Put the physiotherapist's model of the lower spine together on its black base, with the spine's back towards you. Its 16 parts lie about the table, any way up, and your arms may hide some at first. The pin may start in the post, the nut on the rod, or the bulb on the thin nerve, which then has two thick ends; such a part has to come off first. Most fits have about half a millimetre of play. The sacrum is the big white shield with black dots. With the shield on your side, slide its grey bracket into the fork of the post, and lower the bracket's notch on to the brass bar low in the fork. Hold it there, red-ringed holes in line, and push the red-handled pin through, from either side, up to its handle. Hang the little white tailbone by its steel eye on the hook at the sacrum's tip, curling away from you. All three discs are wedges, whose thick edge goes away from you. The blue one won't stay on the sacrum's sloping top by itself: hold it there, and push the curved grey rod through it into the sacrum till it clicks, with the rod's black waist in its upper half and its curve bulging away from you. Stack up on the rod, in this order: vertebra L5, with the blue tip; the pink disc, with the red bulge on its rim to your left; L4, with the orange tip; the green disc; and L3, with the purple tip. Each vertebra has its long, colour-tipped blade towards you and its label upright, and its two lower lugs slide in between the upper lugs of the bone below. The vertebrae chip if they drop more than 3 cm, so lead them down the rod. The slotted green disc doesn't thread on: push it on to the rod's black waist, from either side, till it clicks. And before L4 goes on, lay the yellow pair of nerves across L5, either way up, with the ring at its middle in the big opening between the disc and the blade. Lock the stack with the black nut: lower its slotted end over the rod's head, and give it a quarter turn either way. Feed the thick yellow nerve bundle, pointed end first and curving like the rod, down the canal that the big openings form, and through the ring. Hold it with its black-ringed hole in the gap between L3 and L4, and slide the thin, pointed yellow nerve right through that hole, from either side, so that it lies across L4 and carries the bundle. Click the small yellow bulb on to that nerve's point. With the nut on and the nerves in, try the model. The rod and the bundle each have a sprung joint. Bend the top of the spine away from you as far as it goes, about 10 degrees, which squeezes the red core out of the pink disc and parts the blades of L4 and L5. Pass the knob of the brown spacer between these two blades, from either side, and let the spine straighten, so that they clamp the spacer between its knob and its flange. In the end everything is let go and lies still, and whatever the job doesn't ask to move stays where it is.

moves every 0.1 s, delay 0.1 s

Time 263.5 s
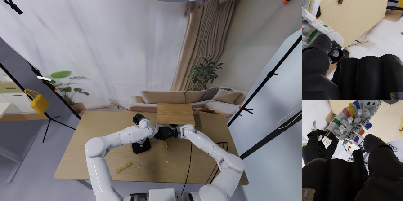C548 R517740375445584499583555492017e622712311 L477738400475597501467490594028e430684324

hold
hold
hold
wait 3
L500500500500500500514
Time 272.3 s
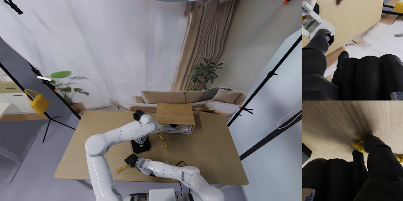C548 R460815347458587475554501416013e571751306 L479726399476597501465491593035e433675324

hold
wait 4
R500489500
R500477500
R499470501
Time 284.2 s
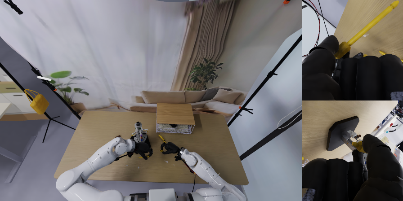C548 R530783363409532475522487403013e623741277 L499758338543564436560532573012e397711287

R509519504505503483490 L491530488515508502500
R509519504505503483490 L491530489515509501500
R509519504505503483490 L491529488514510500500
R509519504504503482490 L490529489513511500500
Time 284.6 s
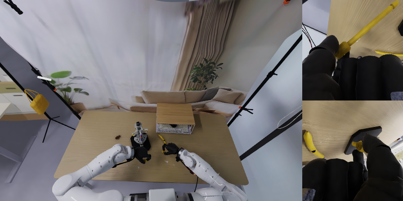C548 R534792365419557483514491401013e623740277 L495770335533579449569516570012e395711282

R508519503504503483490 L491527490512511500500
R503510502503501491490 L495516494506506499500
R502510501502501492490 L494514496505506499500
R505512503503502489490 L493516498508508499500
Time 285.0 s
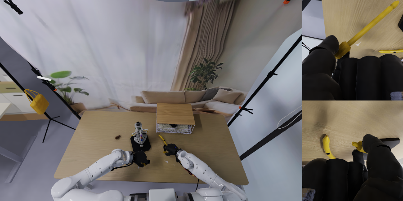C548 R538799367431572490509494401013e623740278 L493777332527586458578506562012e394712279

R503511502502501490490 L493517496506507499500
R500506501501500494490 L496511497503504500500
R500505501502501496490 L496509498503504500500
R501506501502501495490 L497508498504505499500
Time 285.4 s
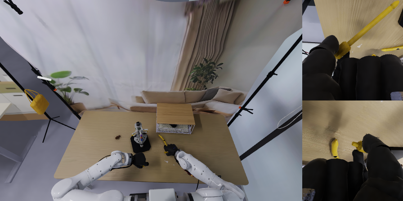C548 R540802368440580493507497400013e622741279 L491781331524589462583500555012e394712278

R501506500501500495490 L497509498503504499500
R502506501501501495490 L497509498502504499500
R502506502501501495490 L497509498502504500500
R501506501501501496490 L497508498503504500500
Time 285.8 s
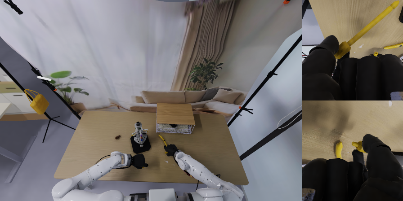C548 R541805368446584495505498400013e621741280 L490785331523591465587497550012e394713278

R501504501501501497490 L498506498502503499500
R500502500 L499504499
L499502500
hold
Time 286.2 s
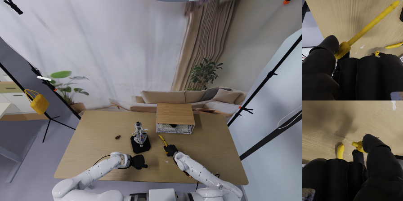C548 R541806368448585497505499400013e620742280 L489786330523591467588496548012e395714278

hold
R501507501500500498490 L496510498505507499500
R502515501501500496490 L493519497509513498500
R501516500 L491523495508515498500
R500513499 L491522496508515498500
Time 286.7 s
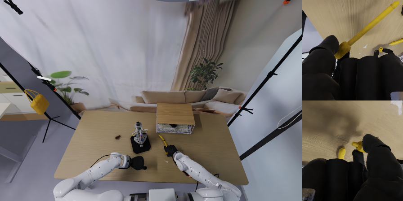C548 R541810369451587498504500400013e619743281 L487791329519595474594489532012e396716279

R500512500500500500504 L491521497507516498500
R499513499 L491520497507516498500
R499508499 L491519499507516499500
R500503499 L492518500507517499500
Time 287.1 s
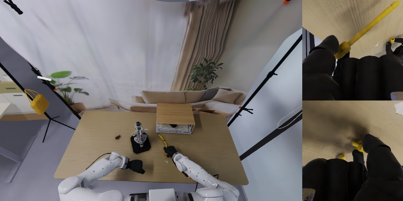C548 R541815369451587498504500400013e618744281 L483800327516597480599485506012e398719283

L492517501506517499500
L491517501505517500500
L491516501505517501500
L491514502506517501500
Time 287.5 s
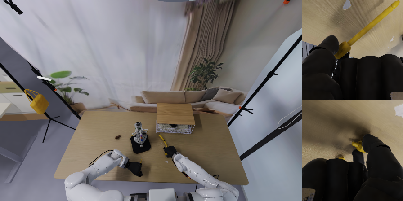C548 R541815369451587498504500400013e617744281 L480806326511598485597486479012e402721290

L489511502506517502500
L488509502505518503500
L487504503506518503500
L486501503506517504500
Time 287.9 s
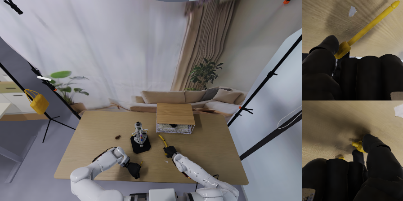C548 R541815369451587498505500400013e617744281 L475810326505599491588492453012e406720296

L484498503506516505500
L484495504507517506500
L485494503507517506500
L487493502506516505500
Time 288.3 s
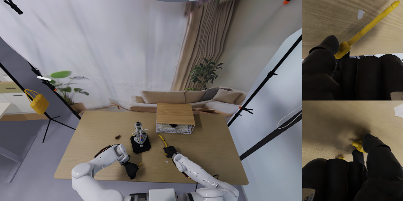C548 R541815369451587498505500400013e617744281 L467809326494600500574504433012e407717300

L490500501504511503500e504485512
L495506501503507502500e506488513
L495506501502504502500
L497506502
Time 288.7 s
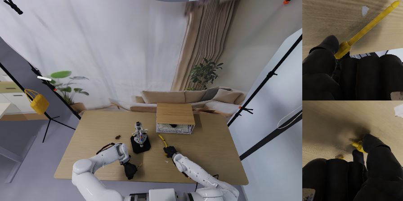C548 R541815369451587497504500400013e617744281 L465810326491600505566509425012e408713304

L499508502
L500509501
L500508500e506496508
L499508500e507495509
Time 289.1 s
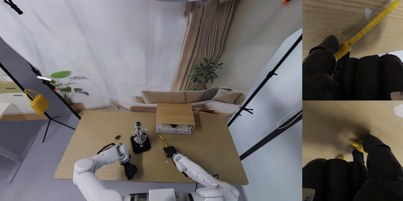C548 R541815369451587498504500400013e617744281 L465813326492600505566509426012e409713305

L496508501
L498506502
L500503501
hold
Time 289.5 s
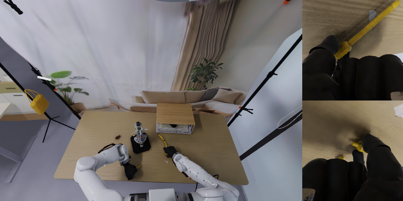C548 R541815369451587498504500400013e617744281 L464815327491599505566510425012e410713307

hold
hold
R500500500500500500514
hold
R500500500500500500495
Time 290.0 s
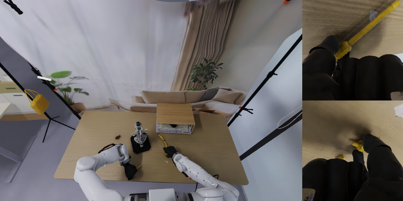C548 R541815369451587498504500400019e617744281 L464815327491599505566510425012e410713307

R500500500500500500490
hold
hold
hold
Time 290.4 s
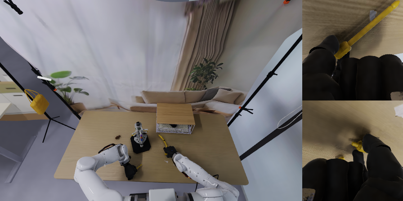C548 R541815369451587498504500400013e618744280 L464815327491599505566510425012e411713307

hold
R501500500500500500507 L501499501500500500509
R503499500500500500507 L502498503500500500509
R504500499500500500510 L503498504500500500511
R504500499500500500509 L503497504500500500509
R504494499500500501505 L503490503e502489506
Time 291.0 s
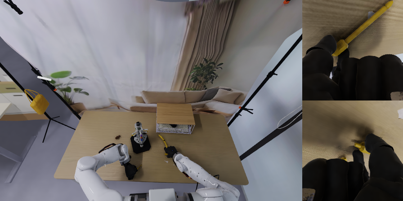C548 R543815368451587497504499400022e619743280 L465815327491599505566510425021e411712307

R506487500 L502484501e499484505
R509481501 L501479501
R510478500 L501476499
R510479501 L502476499
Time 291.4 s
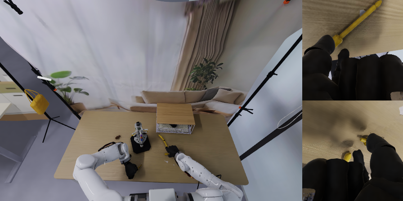C548 R547809369451587497504499400022e622740279 L466808327491599505566510425022e410707308

R509480500 L502477500
R505489500 L502486501e499487502
R501496500 L501494501e501491503
R498499499 L499499500
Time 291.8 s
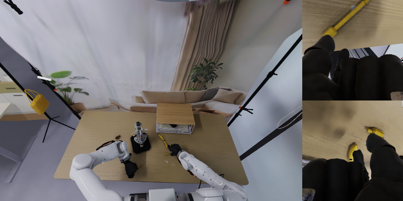C548 R549804369451587498504500400022e625737279 L467803327491599505566510426022e408703307

R498499499
hold
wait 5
R492487502499499501500 L510493504501495500509
R485475504499498503500 L520486507502490499509
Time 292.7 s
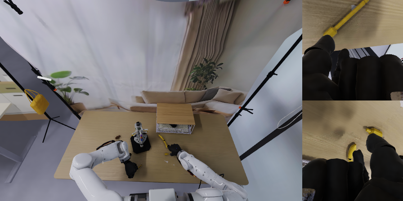C548 R548803368451587496505498400022e625737279 L468802328491599505568510427026e408702307

R489478506501499503500 L515488505502493498505
R490478505500499503500 L515489505502493498500
R486473504499499504500 L521487508502490499500
R482465507500498505500 L525485509502489498500e499496499
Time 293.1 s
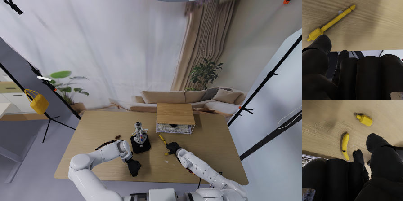C548 R543793370446584494506497400022e625737281 L476796331491599507577511437029e407702306

R488477505500499503500 L515490505502493498500
R488477505501499503500 L514492507502493499500
R484472505500498504500 L521490510502490499500
R481465507500498505500 L525488511502489498500
